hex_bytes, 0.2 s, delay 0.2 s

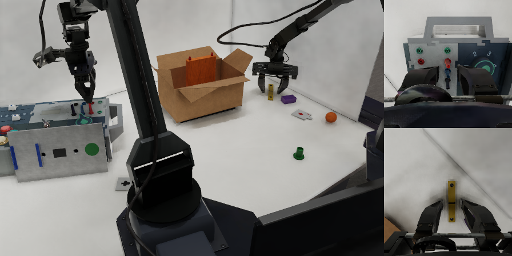R 286 572 1092, 6 96 26, 98 0 -21, 43. L -276 444 818, 0 100 -1, 19 -1 -98, 28. Camera 586, 0 56 83, 100 0 0

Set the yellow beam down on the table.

8187F77B680080080067880080080080080080093F
